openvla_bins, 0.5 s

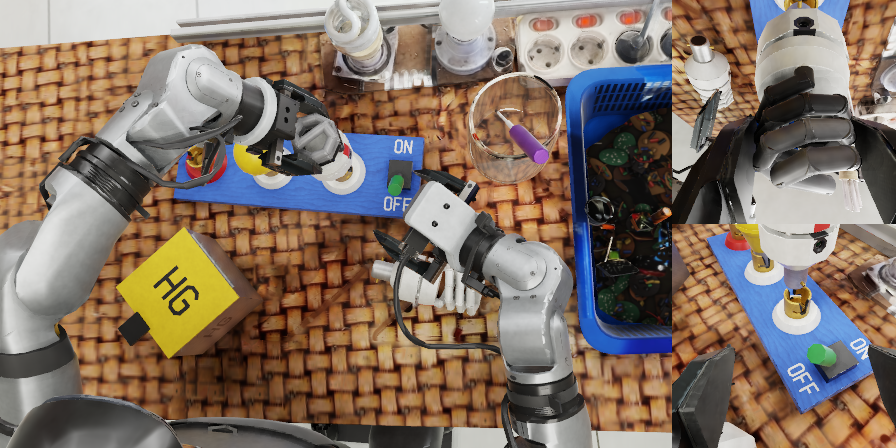R 72 -20 764, -65 -40 65, 55 -83 3, 73. L -19 -85 723, 62 19 76, 13 -98 14, 52. Camera 853, -18 -15 -97

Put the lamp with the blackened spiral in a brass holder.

128 128 128 128 128 128 229 129 127 131 128 128 131 126
